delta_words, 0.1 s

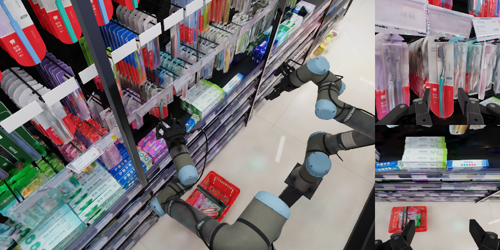R 419 975 888, -38 87 31, 65 1 76, 88. L -100 930 699, -33 -1 94, 94 0 33, 48. Camera 2054, 0 82 58, 100 0 0

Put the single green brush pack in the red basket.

L left 14 down 1 away 31 tipaway 3 cw 4 tipleft 1 close 1
